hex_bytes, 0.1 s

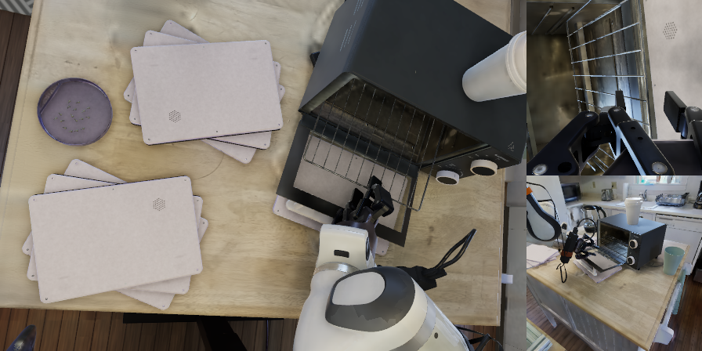R 366 640 33, 51 52 69, -31 85 -42, 42. Camera 735, 26 96 8, 97 -26 0

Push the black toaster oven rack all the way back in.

80080080080080080084D
